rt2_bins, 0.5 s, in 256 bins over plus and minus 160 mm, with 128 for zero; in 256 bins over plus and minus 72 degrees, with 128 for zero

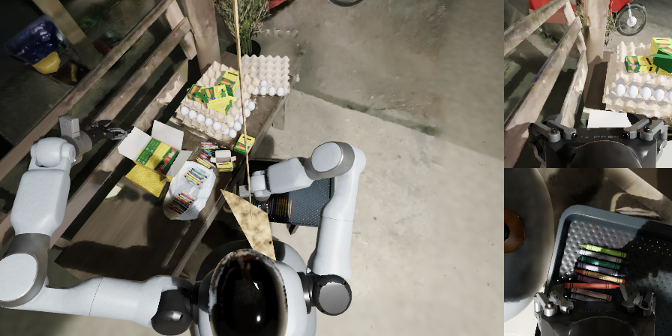R 382 -91 -59, 0 -7 -100, 100 -2 0, 86. L 655 439 321, 74 -33 -58, -40 -92 2, 102. Camera 6 -18 1156, 43 -3 -90, -10 -99 -2

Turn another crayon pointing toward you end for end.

0 129 127 127 128 127 121 52 128 128 128 128 128 128 0
